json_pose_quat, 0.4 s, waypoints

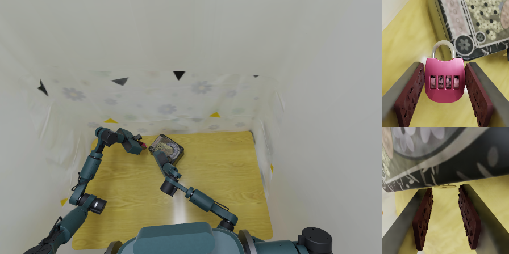R 475 123 56, 53 39 -76, -69 -33 -64, 20. L 554 204 98, 12 -48 -87, -83 -53 17, 31. Camera 63 -34 1166, 48 -3 -88, -8 -100 -1
{"right": {"position": [0.475, 0.123, 0.056], "rotation": [0.320, -0.805, 0.481, -0.135], "gripper": 0.020}, "left": {"position": [0.554, 0.204, 0.098], "rotation": [0.189, 0.858, -0.448, 0.169], "gripper": 0.031}}

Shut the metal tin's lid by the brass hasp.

{"right": {"position": [0.475, 0.123, 0.070], "rotation": [0.330, -0.790, 0.516, -0.032], "gripper": 0.014}, "left": {"position": [0.555, 0.205, 0.098], "rotation": [0.190, 0.857, -0.448, 0.170], "gripper": 0.020}}
